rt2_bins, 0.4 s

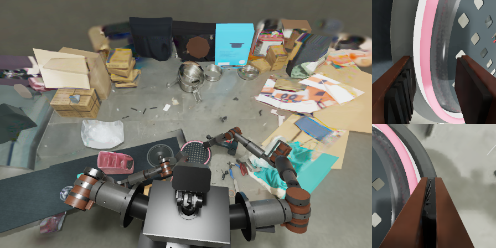R 565 -108 219, 25 42 -87, 65 -74 -17, 0. L 394 51 222, 40 -41 -82, 58 -58 57, 28. Camera -193 10 1540, 57 4 -82, 9 -100 2

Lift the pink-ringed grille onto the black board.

0 124 145 128 129 129 126 255 125 147 128 129 127 127 160
